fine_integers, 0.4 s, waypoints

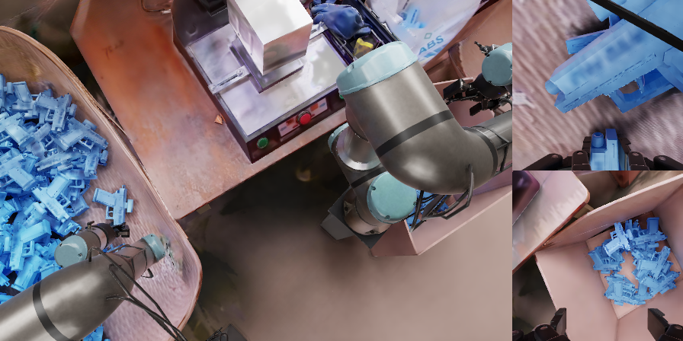R 13 -644 594, 8 24 -97, -81 -56 -21, 87. L 540 250 312, 19 -24 -95, 76 65 -1, 32. Camera 134 23 1587, 16 -17 -97, -73 -68 0
1349,-64390,59442,-25683,13228,507,8707,54050,25023,31190,11975,25898,-2034,3174

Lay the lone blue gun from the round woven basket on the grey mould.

1354,-64345,59387,-25654,13226,550,8727,54088,24935,32920,11983,25860,-2024,3
